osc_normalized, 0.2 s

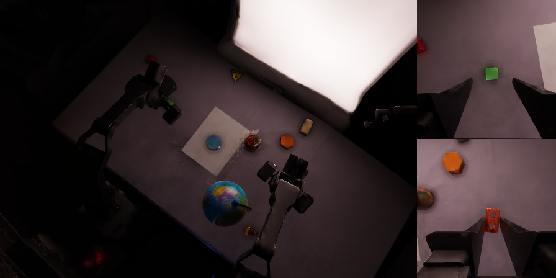R 444 -165 65, 33 -2 -94, -4 -100 1, 22. L 403 338 59, 32 -4 -95, -11 -99 0, 75. Camera 118 -104 1297, 22 18 -96, 65 -76 0

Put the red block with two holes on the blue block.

[0.011, 0.091, 0.004, 0.000, -0.001, 0.063, 1.00, 0.000, 0.000, 0.000, 0.000, 0.000, 0.000, -0.74]
